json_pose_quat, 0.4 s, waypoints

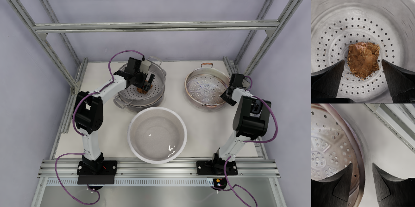R 390 -432 51, 46 -34 -82, -69 -72 -9, 41. L 460 77 131, 57 -36 -73, -54 -84 -1, 84. Camera -165 -16 953, 51 2 -86, 1 -100 -2
{"right": {"position": [0.390, -0.432, 0.051], "rotation": [0.072, 0.880, -0.366, 0.292], "gripper": 0.041}, "left": {"position": [0.460, 0.077, 0.131], "rotation": [0.101, 0.893, -0.263, 0.351], "gripper": 0.084}}

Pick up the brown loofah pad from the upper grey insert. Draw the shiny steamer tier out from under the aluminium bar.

{"right": {"position": [0.390, -0.432, 0.052], "rotation": [0.072, 0.880, -0.366, 0.293], "gripper": 0.040}, "left": {"position": [0.460, 0.076, 0.108], "rotation": [0.099, 0.900, -0.264, 0.333]}}
